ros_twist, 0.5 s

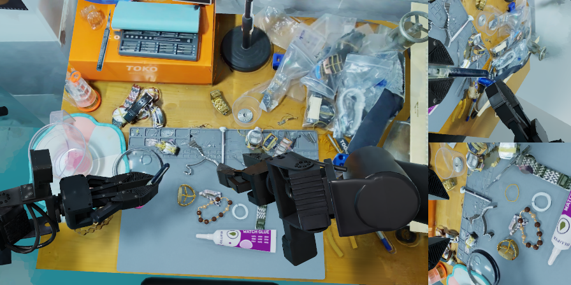R 358 -34 171, 37 41 -84, -44 87 23, 47. L 311 127 162, 32 -90 -30, -80 -43 42, 15. Camera 162 -4 987, 28 2 -96, 6 -100 0

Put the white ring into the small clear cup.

right_twist: {linear: {x: -0.072, y: -0.024, z: -0.102}, angular: {x: -0.53, y: 0.33, z: 0.39}}
right_gripper: {position: 0.047}
left_twist: {linear: {x: -0.127, y: 0.157, z: -0.033}, angular: {x: 0.69, y: -0.18, z: -0.53}}
left_gripper: {position: 0.000}
